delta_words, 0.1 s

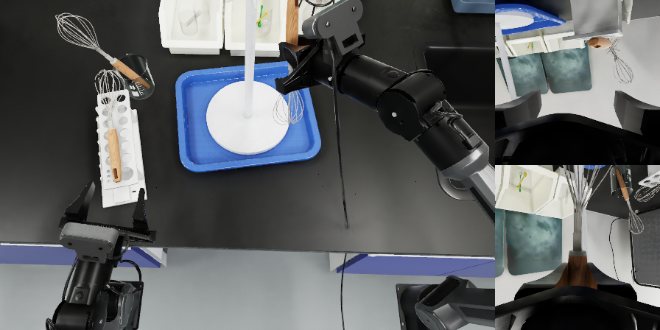R 74 464 407, -57 38 72, -80 -5 -60, 21. L -240 647 226, 11 4 99, -99 -12 11, 86. Camera 807, 1 92 40, 100 -1 0

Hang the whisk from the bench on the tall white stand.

R left 3 down 4 away 3 tipaway 0 close 21 L right 0 tipaway 0
